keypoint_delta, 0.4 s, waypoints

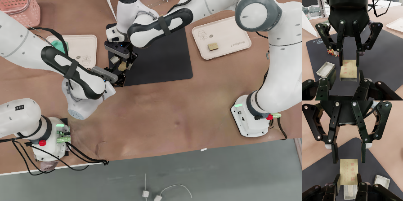R -152 958 448, -17 93 -34, -89 0 45, 37. L -174 953 408, 39 50 77, 89 0 -45, 50. Camera 1040, -1 97 25, 100 1 0

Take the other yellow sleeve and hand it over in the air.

R500500500496500502504500498 L505504507494501503506501497
